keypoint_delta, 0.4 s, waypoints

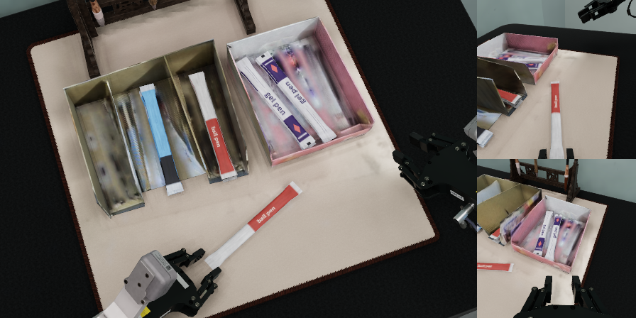R 230 878 317, -61 47 64, 72 -1 69, 28. L -47 966 175, 65 50 58, 67 0 -75, 28. Camera 1000, 0 95 33, 100 0 0

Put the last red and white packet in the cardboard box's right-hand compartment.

R500500500497500497503500503 L507518506497500504503500497
